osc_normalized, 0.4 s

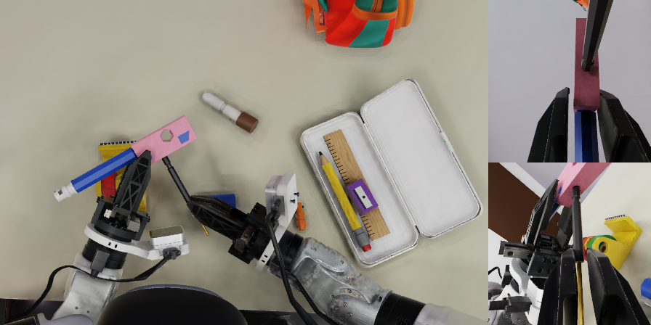R 240 26 95, 45 89 8, 62 -25 -75, 7. L 288 89 127, 89 -34 31, 40 21 -89, 17. Camera 60 -42 913, 28 2 -96, 6 -100 0

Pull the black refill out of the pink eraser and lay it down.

[-0.045, -0.031, -0.026, 0.000, 0.000, 0.000, 1.00, 0.000, 0.000, 0.000, 0.000, 0.000, 0.000, 1.00]
